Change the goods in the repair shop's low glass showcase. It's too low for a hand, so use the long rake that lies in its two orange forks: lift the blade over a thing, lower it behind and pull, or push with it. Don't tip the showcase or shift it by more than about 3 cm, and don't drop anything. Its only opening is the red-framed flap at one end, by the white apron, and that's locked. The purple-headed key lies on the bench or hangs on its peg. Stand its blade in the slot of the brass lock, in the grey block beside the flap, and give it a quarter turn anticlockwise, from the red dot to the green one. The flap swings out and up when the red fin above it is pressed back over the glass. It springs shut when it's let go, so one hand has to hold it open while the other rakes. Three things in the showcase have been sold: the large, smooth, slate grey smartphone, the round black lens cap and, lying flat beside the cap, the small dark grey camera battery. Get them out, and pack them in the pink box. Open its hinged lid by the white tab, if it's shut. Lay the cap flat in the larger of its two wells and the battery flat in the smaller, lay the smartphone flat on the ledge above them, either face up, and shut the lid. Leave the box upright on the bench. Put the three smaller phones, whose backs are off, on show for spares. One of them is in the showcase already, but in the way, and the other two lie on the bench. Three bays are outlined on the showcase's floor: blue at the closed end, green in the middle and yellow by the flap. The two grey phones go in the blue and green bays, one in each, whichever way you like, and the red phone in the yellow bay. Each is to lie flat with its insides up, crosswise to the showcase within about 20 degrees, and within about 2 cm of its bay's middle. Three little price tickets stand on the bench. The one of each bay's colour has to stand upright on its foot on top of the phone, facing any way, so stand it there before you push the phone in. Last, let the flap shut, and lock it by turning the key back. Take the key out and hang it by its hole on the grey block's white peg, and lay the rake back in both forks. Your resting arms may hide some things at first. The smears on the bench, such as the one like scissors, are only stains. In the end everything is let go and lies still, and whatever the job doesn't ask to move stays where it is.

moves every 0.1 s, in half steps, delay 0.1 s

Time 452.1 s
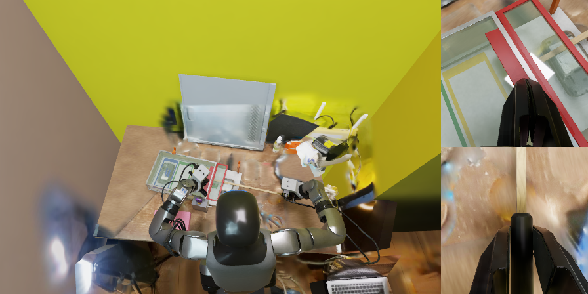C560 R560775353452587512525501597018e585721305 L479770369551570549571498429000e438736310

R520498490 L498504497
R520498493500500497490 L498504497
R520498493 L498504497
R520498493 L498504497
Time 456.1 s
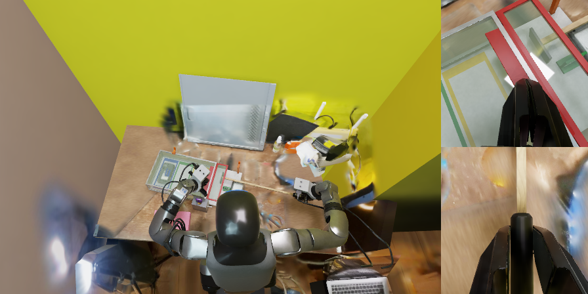C560 R572773352453587514528500596018e586719303 L479770369551570549571498429000e438736310

R520504500500502507490 L498504497
R512502496 L498506497
L498504497
R506498495 L498504497
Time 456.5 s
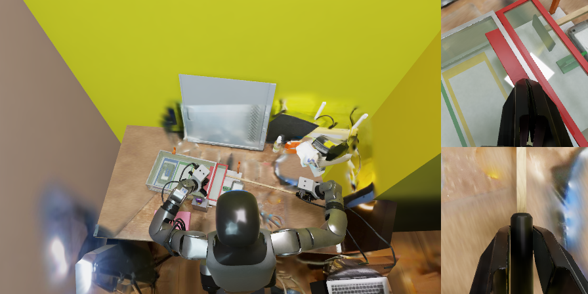C560 R575774353451586515530501595018e585721305 L479770369551570549571498429000e438736310

R516496488500502503490 L498504497
R519496486 L498506497
R522496486501504502490 L498504497
R522496486 L498504497
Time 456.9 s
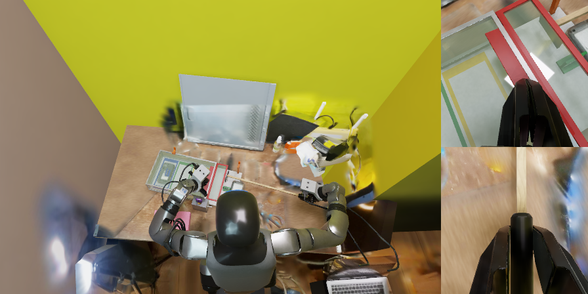C560 R578773351450585515531501595018e585721304 L479770369551570549571498429000e438736310

R522496486 L498504497
R522494486500502500490 L498504497
R526494485500504500490 L498506497
R524496485 L498504497
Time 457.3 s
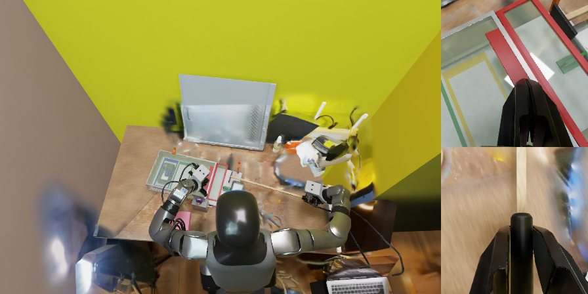C560 R582773349450585516532501595018e585720303 L479770369551570549571498429000e438736310

R522492486500504497490 L500500497
R522488483 L504496495
R522484483499504496490 L506492495
R519482486500504497490e507472492 L511486494
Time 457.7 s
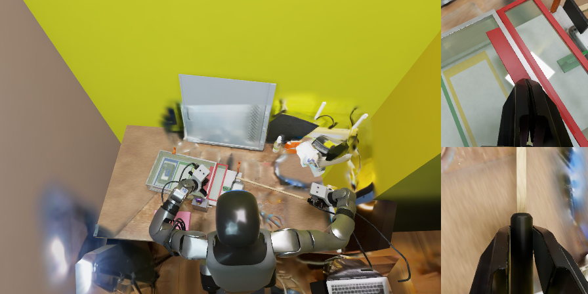C560 R586772346452586517535501594018e586719301 L478770369550571549571498430000e438736310

R522482483498504497490e507470492 L515482496
R512490486 L518484497
R512494483497504500490 L522482499
R520490480496504495490 L523482498502504496500
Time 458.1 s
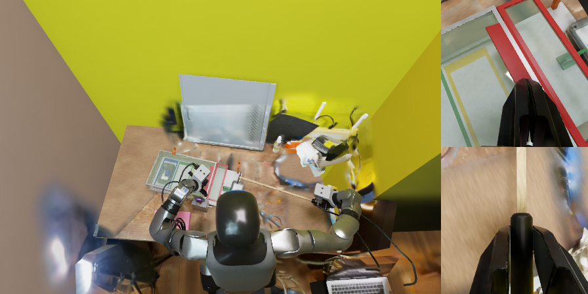C560 R589769344454587518536500593018e587715300 L478769368548574548572498431000e438736311

R524484482498504494490 L526482498502504496500
R522482486499504496490 L526484498504502495500
R522484483499504496490 L526484498504502495500
R519488486 L522484499504502495500
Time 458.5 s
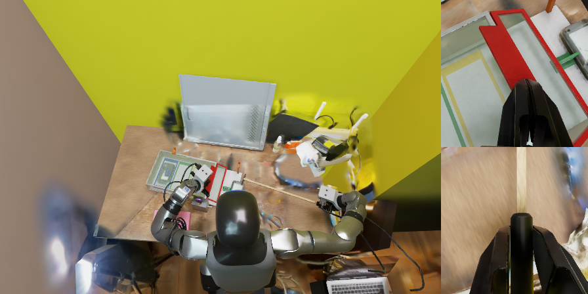C560 R593766340458589517539501592018e588712298 L480768367548574548572498431000e439737312

R518490484499506496490 L524482499502504496500
R519490478499508496490 L529480498502504496500
R519488476498508494490 L535478496504504495500
R512490486500506497490 L530480497504504495500
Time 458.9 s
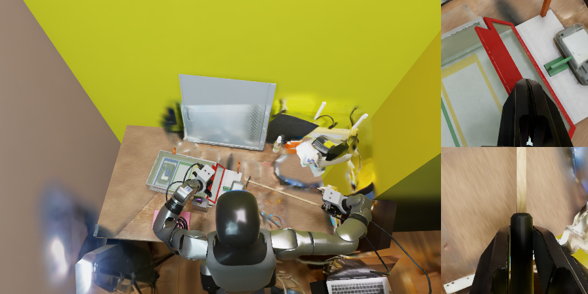C560 R597765336461591517542502591018e588709296 L483767366548574548572498431000e441738313

R506494495 L530476497504502495500
L535472496504502495500
L539468496504504495500
L535470496505504496500
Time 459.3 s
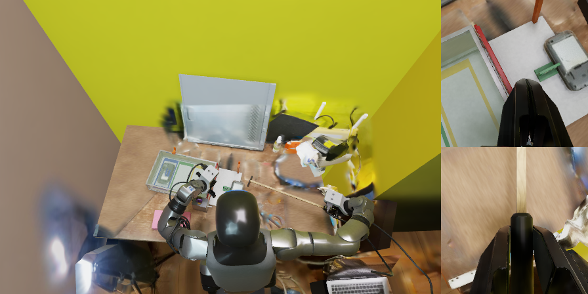C560 R598764335462591518544501590018e588707295 L487765365548574548573497431000e444739315

L534482499504514495500
R502500496 L538494501504524492500e484472512
R502500496 L545500503504532492500e480466513
L551504501503538490500
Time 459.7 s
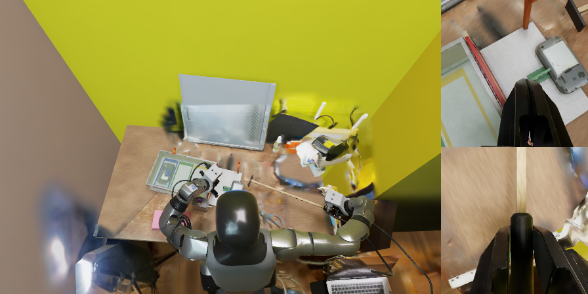C560 R598764334462591518544501590018e588707295 L490764365551574545568498426000e445738317

L556504501501540492500
L539502506504534495500
L536502501504536499500
L534502499505538504500
